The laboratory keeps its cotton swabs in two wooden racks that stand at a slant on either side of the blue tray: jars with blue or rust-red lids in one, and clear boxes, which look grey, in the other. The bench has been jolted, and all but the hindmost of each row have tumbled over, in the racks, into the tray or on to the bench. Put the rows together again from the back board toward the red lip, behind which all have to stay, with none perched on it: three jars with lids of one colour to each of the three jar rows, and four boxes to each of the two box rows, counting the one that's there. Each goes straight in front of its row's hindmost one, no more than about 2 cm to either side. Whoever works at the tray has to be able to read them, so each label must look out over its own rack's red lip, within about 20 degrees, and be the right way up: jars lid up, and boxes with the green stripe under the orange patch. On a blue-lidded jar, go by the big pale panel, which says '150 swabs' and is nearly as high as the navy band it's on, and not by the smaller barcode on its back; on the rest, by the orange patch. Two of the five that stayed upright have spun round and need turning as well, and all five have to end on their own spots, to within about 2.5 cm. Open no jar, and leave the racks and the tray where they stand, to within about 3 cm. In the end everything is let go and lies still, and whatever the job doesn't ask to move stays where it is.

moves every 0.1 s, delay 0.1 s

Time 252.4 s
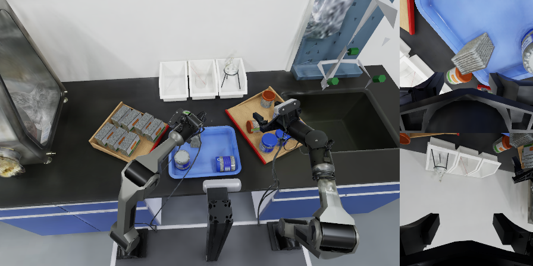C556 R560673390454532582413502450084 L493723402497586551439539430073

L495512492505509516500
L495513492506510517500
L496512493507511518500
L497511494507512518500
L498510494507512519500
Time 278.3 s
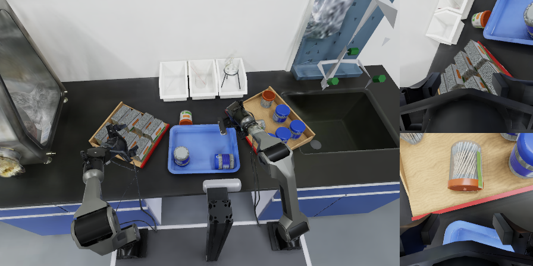C556 R550740417524592530520525405084 L429709385524558578542566438084

L499496503
L499498502
L499499502
L499499502
hold
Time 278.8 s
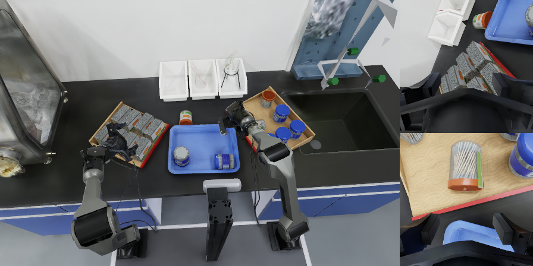C556 R550740417524592530520525405084 L430708386524557578541567438084

hold
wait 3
R511498502
R522496503
R530495504
R534496503
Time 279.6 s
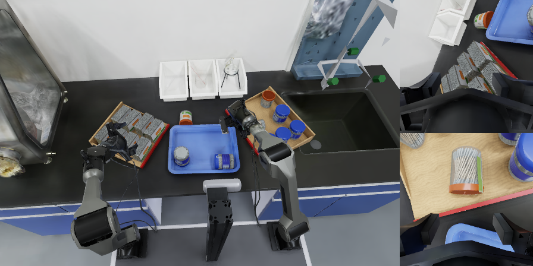C556 R555738417525592530519526405084 L429708386524557579541567439084

R528499503
R521501502
R511503501
R505504501
R503513503
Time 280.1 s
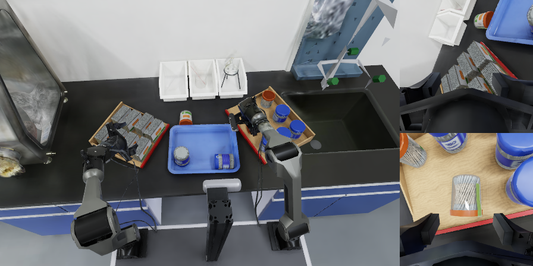C556 R563737419526592529519525405084 L429708386524557579541567439084

R504521506
R506527507
R507531508
R507530507
R507527506
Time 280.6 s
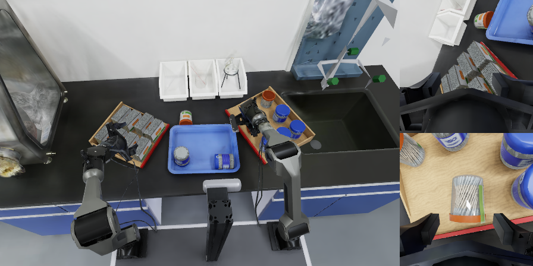C556 R564743421525592530519526405084 L429708386524557579541567439084

R506522505
R505518504
R504514502
R503511501
R503509501
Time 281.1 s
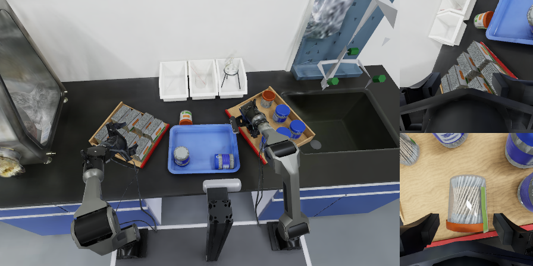C556 R565747422525592530519526405084 L429708386524557579541567439084

R503509500
R504509500
R503508500
R502505500499499500465
R500502500500499500465
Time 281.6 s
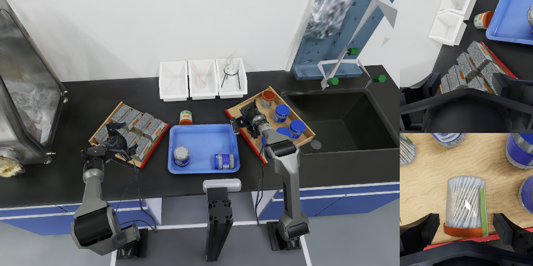C556 R566749422525592529519525405077 L429708386524557579541567439084

R500501500500499500480
R500501499500500500485
R500500499500500500485
R500500500500500500485
hold
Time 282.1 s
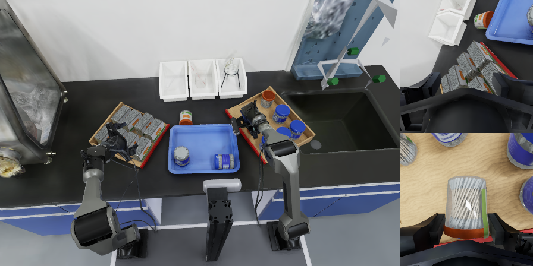C556 R566749423524592530520525405065 L429708386524557579541567439084

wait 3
R500491499
R500482499
R503471504504502500490
R504461510509505501490
R504465514512506502490
R504473514512506502490
R503481514512506502490
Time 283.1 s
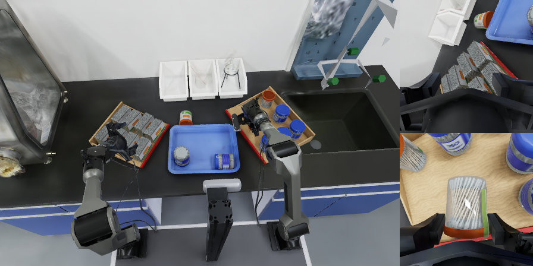C556 R567743424525591533517529406065 L429708386524557579541567439084

R502484514511505502490
R502485513511505503490
R502485512510504502490
R502486510508503502490
R500486508506501501490
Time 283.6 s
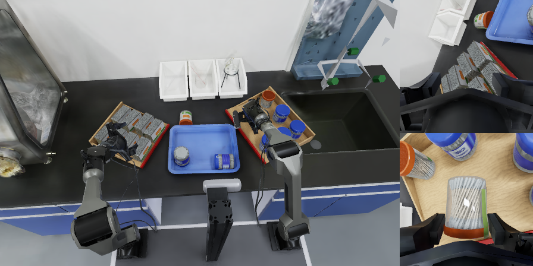C556 R568741427526588540511538408065 L429708386524557579541567439084

R500487506505501501490
R499487505505501501490
R499487505505501501490
R499487505505500501490
R499489505504500501490
